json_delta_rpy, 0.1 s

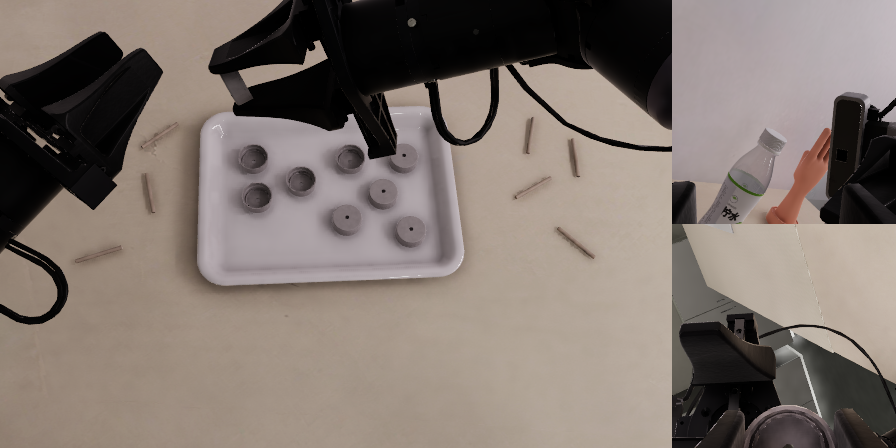R 301 61 283, -4 92 -39, -29 -39 -88, 29. L 296 140 298, 79 -60 14, -58 -65 49, 51. Camera 6 -1 696, 42 -1 -91, 4 -100 3

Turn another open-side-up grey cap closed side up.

{"right": {"position": {"x": -1.2, "y": -0.7, "z": 9.2}, "rotation": {"roll": 1.3, "pitch": 2.3, "yaw": -0.5}, "grip": 0.18}, "left": {"position": {"x": -10.4, "y": -1.8, "z": 5.2}, "rotation": {"roll": -1.7, "pitch": -1.0, "yaw": -1.6}, "grip": 0.52}}
